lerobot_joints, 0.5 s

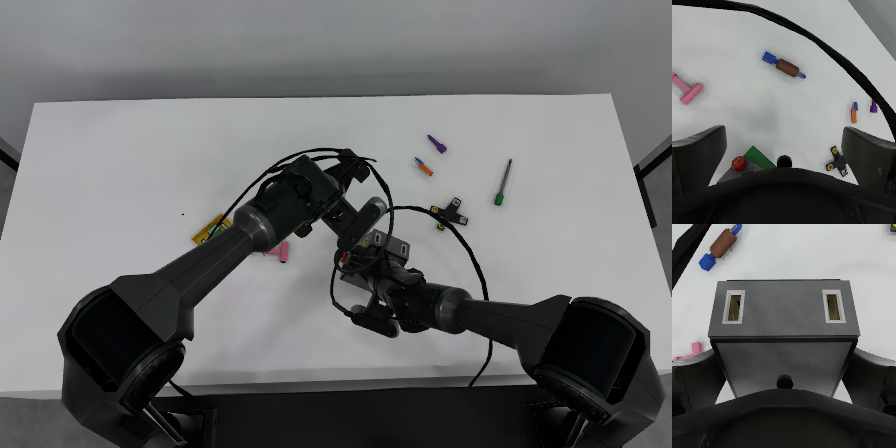R joints 48 112 -53 -65 19 -44, 284 -20 104, 52 17 -84, -29 -89 -36, 87. L joints -42 105 -82 19 51 88, 364 61 241, 42 -8 -90, 59 -73 34, 98. Camera 20 38 954, 38 2 -93, -1 -100 -2
{"right_j1.pos": 47.7, "right_j2.pos": 112.5, "right_j3.pos": -52.6, "right_j4.pos": -64.8, "right_j5.pos": 19.3, "right_j6.pos": -43.7, "right_grip.pos": 88, "left_j1.pos": -42.4, "left_j2.pos": 104.9, "left_j3.pos": -82.1, "left_j4.pos": 19.0, "left_j5.pos": 51.2, "left_j6.pos": 87.7, "left_grip.pos": 98}

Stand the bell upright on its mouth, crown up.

{"right_j1.pos": 52.5, "right_j2.pos": 121.0, "right_j3.pos": -62.5, "right_j4.pos": -72.7, "right_j5.pos": 34.1, "right_j6.pos": -55.7, "right_grip.pos": 47, "left_j1.pos": -42.4, "left_j2.pos": 104.9, "left_j3.pos": -82.1, "left_j4.pos": 19.0, "left_j5.pos": 51.2, "left_j6.pos": 87.7, "left_grip.pos": 99}
